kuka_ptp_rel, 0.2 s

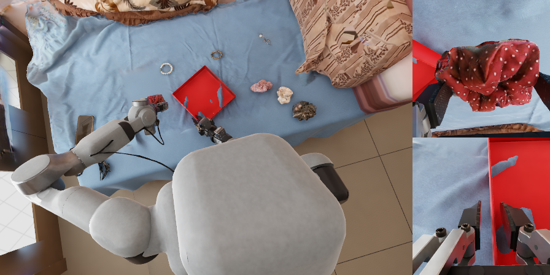R joints -82 77 3 94 2 -9 0, 394 5 24, 76 40 -52, 47 -88 0, 23. L joints 4 -39 64 -104 75 -22 48, 490 168 99, 49 -10 -87, 21 98 0, 76. Camera 70 33 1137, 18 -5 -98, -26 -96 0

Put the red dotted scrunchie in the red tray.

R: PTP_REL {A1 -0.11, A2 -0.03, A3 -0.06, A4 0.17, A5 -0.02, A6 0.01, A7 0.03}
R: GRIP(23.6)
L: GRIP(35.5)
